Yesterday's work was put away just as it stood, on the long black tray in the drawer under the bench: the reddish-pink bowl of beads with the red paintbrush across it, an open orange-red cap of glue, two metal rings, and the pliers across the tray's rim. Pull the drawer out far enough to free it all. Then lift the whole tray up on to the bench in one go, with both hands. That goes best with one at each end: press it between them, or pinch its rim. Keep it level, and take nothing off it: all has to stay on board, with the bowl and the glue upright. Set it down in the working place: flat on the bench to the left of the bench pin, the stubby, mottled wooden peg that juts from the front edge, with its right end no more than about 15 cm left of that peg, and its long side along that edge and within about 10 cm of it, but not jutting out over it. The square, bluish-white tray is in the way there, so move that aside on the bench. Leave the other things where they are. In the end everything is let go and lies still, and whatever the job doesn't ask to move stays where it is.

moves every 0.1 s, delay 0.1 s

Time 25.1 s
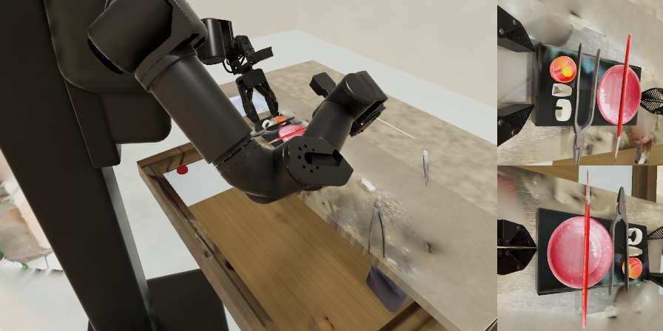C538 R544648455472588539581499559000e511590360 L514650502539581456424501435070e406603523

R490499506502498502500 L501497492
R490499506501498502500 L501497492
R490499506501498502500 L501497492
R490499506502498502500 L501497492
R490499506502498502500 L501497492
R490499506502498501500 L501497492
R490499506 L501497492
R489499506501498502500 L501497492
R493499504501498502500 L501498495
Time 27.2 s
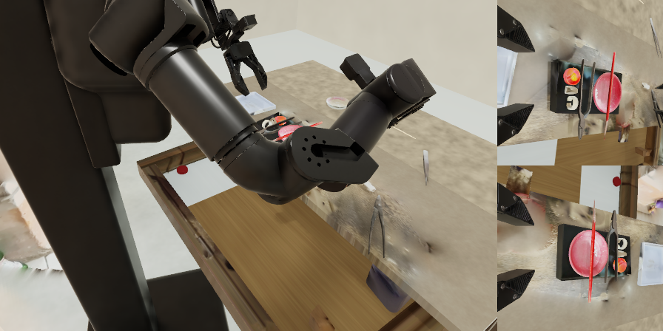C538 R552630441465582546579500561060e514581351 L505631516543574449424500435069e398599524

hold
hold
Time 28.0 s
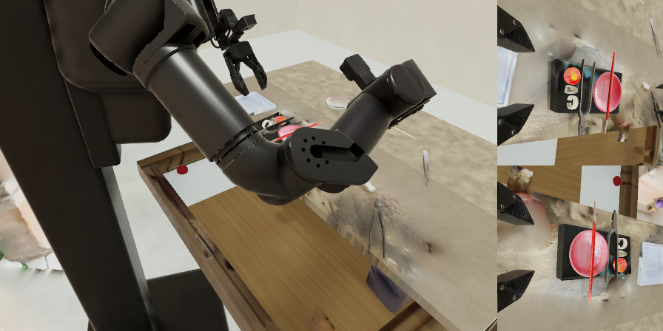C538 R553630441466582546579499561061e514581350 L505631516543574449424500436069e398599524

hold
hold
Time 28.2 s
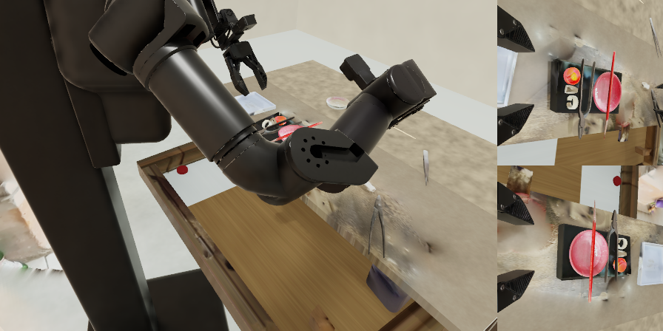C538 R553630441466582546579499561061e514581350 L505631516543574449424500436069e398599524

hold
hold
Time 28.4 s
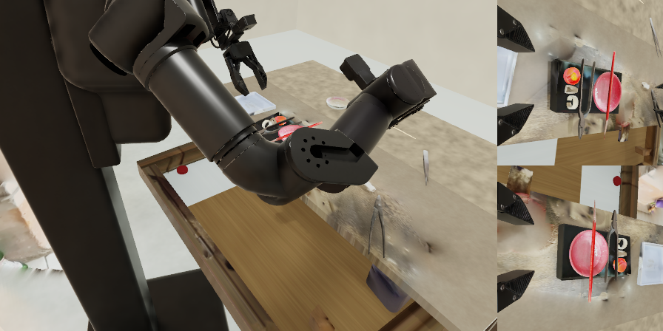C538 R553630441466582546579499561061e514581350 L505631516543574449424500436069e398599524

done
